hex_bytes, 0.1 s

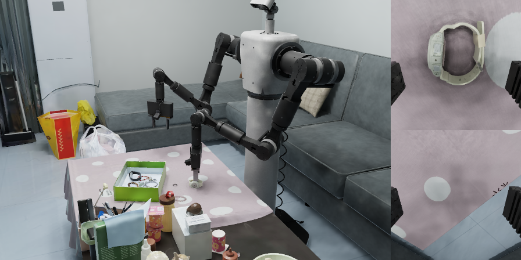R -193 728 2061, -1 100 0, -91 -1 41, 80. L 5 856 1715, 0 100 -1, 7 1 100, 80. Camera 916, 0 34 94, 100 0 0

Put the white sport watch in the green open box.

80080080080080080000582280A80C805803847000
